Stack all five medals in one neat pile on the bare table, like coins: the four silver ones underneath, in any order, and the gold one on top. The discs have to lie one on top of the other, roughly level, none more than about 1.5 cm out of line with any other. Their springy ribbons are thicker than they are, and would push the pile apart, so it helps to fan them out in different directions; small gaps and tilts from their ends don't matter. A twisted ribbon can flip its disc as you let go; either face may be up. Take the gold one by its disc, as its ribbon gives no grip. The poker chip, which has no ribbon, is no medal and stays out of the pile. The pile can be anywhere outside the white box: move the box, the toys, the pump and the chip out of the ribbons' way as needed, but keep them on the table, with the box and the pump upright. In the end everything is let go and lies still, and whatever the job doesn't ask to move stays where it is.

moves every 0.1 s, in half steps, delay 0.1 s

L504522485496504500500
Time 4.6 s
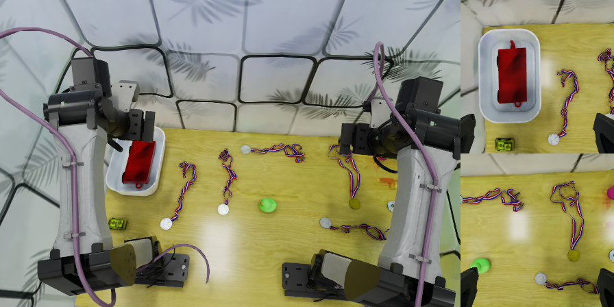C561 R581645339501589546600503493090 L444644347503588547600500494090

L510542469492508501500
L520576443484516502490
L524590427482524502490
L529600420476532505486
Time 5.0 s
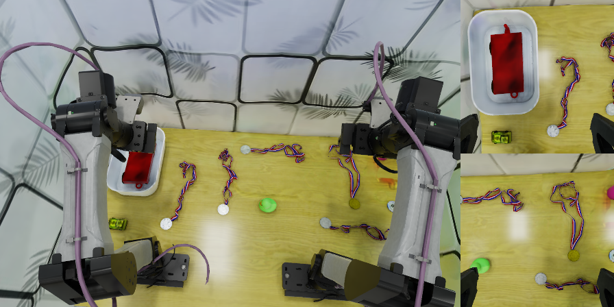C561 R581645339501589546600503493090 L445656339505592539600499490080

L531604420474538505491
L533608424473544507486
L529612422471544509491
L525612425471544513487
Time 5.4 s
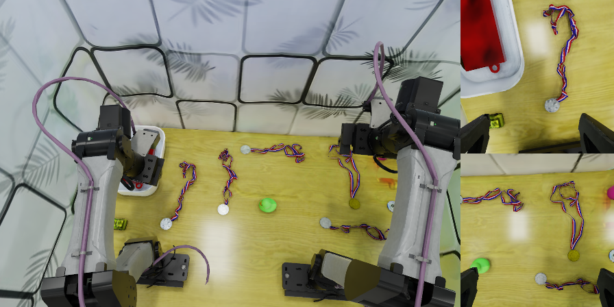C561 R581645339501589546600503493090 L451675326508597521596498472063

L520614427472542515491
L514618434476538517495
L511622440478534517500
L505612457487526514500
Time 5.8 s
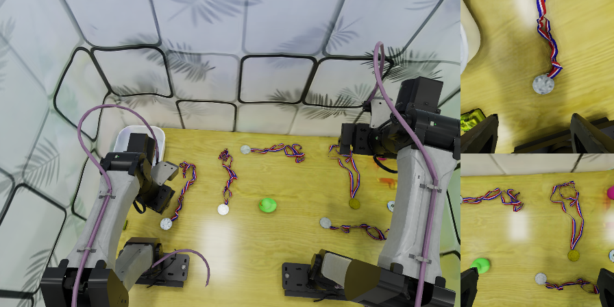C561 R581645339501589546600503493090 L455696313504600502588497453054

L499604474495518511500
L497580490501510506500
L496562498502506504500
L499532506504504504500
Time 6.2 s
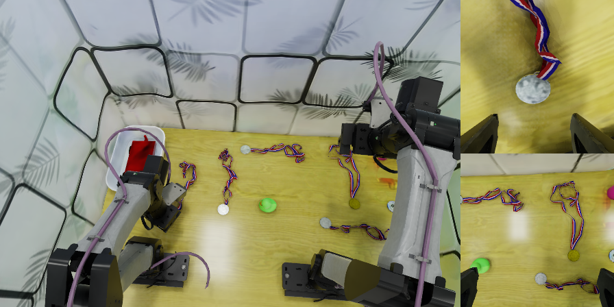C561 R581645339501589546600503493090 L455711308501600498585498448054

L499514506
L498504502
L497502494
L497502488
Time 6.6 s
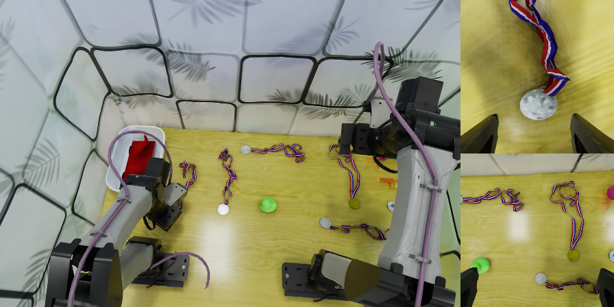C561 R581645339501589546600503493090 L455712311501600502585500447054

L498502486
L498502486
L498502486
L499502488
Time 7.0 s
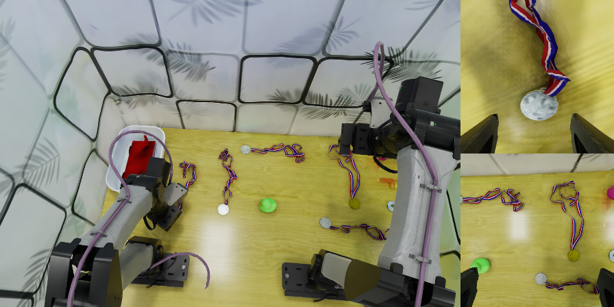C561 R581645339501589546600503493090 L455712310500600501584501446054

L499502490
L499500494
hold
hold
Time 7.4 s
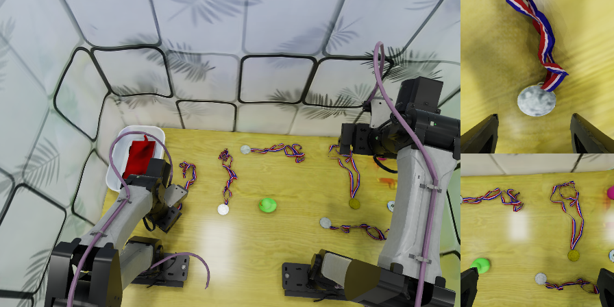C561 R581645339501589546600503493090 L455712309500600499584500446054

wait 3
L500506500
L500514498
L498526496502498498500
L498532500
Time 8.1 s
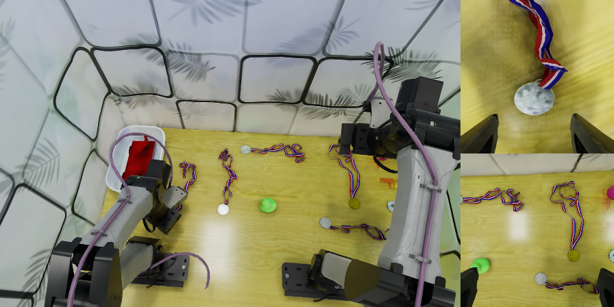C561 R581645339501589546600503493090 L454714307500600497584499446054

L501528508506498497500
L502522516508500499500
L502516520508500499500
L502512518508500499500
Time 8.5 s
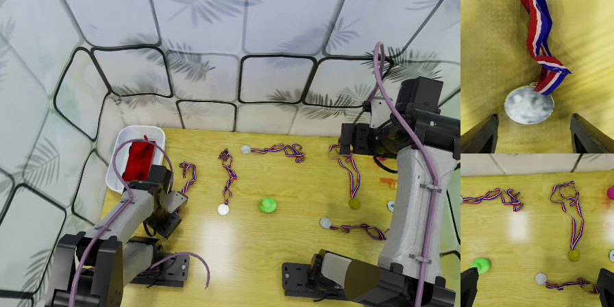C561 R581645339501589546600503493090 L454718306500600497584499446054

L500508516508498499500
L500506514508498499500
L499506512506498499500
L501506510
L501506512506500497500
L501506512506500497500
L501506510
L501506512
L501506512
L501506510
L501506510
L501506510
L501506510
L501506510
L501506512
L501500510
L501494512
L501490510
L501488512506500499500
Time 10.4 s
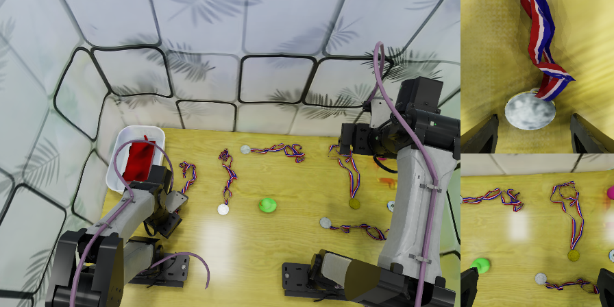C561 R581645339501589546600503493090 L454719307500600498584499446054

L501488510
L501488508
L499490508
L499490508
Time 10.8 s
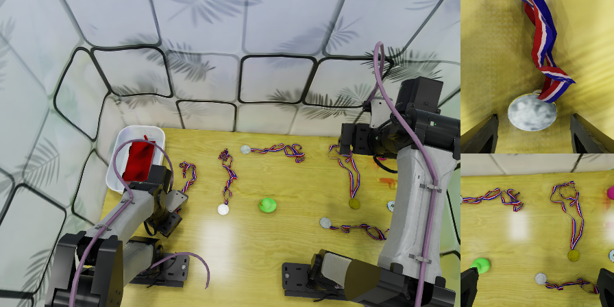C561 R581645339501589546600503493090 L454718307500600499584500446054

L501490508
L501490508
L501490508
L501492508
L501494508
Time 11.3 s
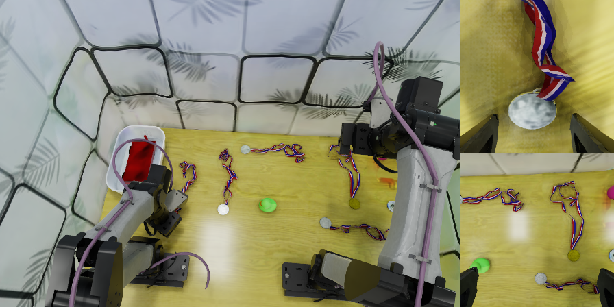C561 R581645339501589546600503493090 L454717308500600500584500446054

L500498504
hold
hold
hold
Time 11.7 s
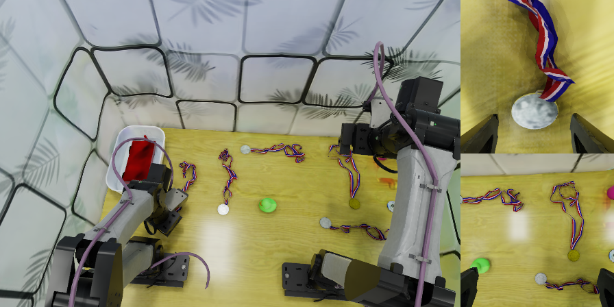C561 R581645339501589546600503493090 L454717308500600500584500446054

L500500502
L501500506
L501506506
L500512504
L500514504
L500514504
L500516500
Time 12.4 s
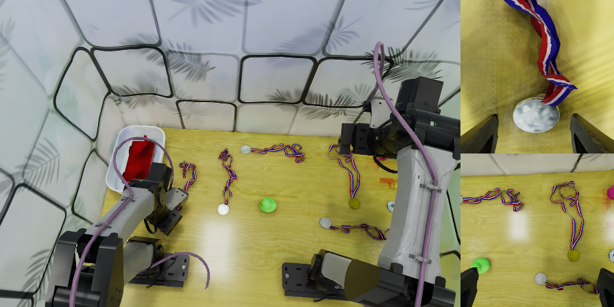C561 R581645339501589546600503493090 L455718309500600500584500446054

L500518498
L499516494
L499514492
L499514490
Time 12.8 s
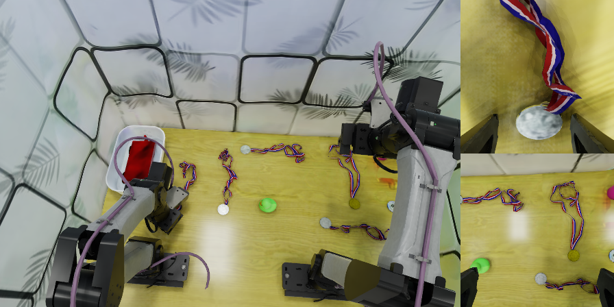C561 R581645339501589546600503493090 L455718310500600501584501446054

L499512490
L499512488
L499510490
L499508494
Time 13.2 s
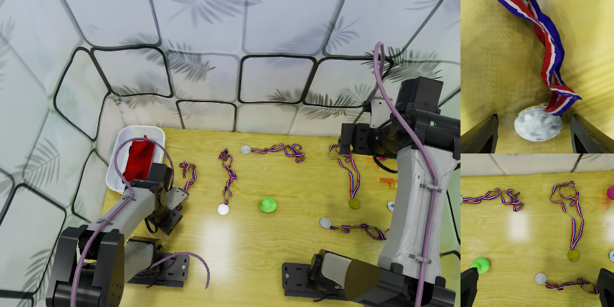C561 R581645339501589546600503493090 L455719310500600501584500446054

L499508492
L499508492
L499508492
L499508492
L499508490
L499508490
L499508490
L499508490
L499502490
L499496490
L499492492
L499488494
L499488494
L500490496
